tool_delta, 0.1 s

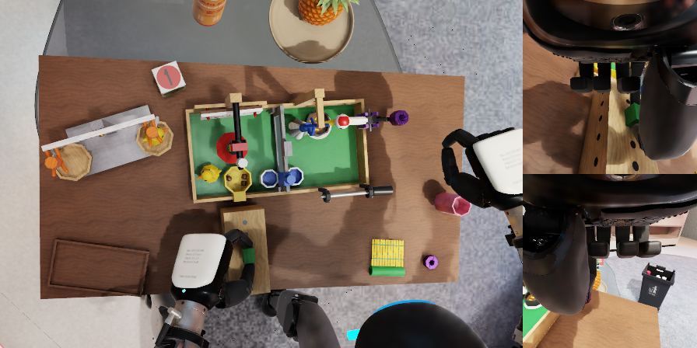R 451 710 10, -11 91 40, 22 41 -89, 0, tips -29 -91 196, -27 -105 209, -11 -72 124, 12 -75 124, 33 -86 130. L 123 781 -179, 71 71 6, -10 2 100, 25, tips 4 81 199, 4 124 206, 10 76 122, 32 81 120, 54 87 122. Camera 1016, 18 98 -5, 98 -18 0

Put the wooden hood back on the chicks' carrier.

R500500500500500500500t500501500i500501500m500500500r500500500 L500500500501500501475m500500500
